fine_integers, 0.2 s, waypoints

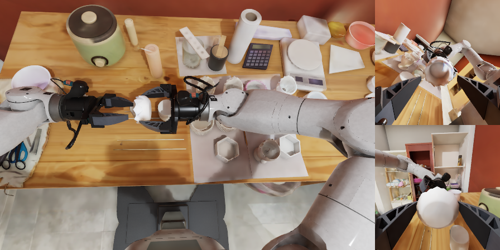R 381 82 200, -1 100 -2, 100 1 -3, 79. L 380 132 199, -1 -100 -3, -77 -1 64, 89. Camera 146 1 721, 34 -7 -94, -3 -100 7
38097,8216,20032,-12343,-12057,-11717,7896,37960,13242,19918,14822,-7071,6644,8943

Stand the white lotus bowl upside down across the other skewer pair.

37686,7984,18760,-12710,-13654,-11095,5738,39476,17882,18447,16194,-8293,6297,8980
